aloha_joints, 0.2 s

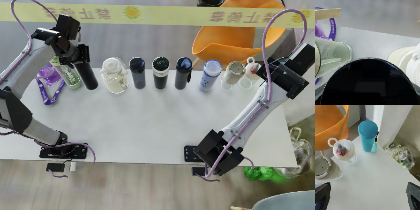R joints -44 64 76 -58 0 0, 216 -518 328, 51 -48 -72, -69 -73 0, 88. L joints -15 89 82 -60 -11 -22, 352 247 228, 42 8 -90, 15 -99 -2, 63. Camera -177 -99 926, 42 1 -91, 3 -100 0
[-0.269, 1.546, 1.425, -1.050, -0.191, -0.376, 0.70, -0.768, 1.113, 1.325, -1.010, -0.006, -0.005, 0.99]

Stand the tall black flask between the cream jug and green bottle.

[-0.264, 1.535, 1.378, -0.935, -0.173, -0.314, 0.24, -0.768, 1.113, 1.325, -1.010, -0.006, -0.005, 1.00]
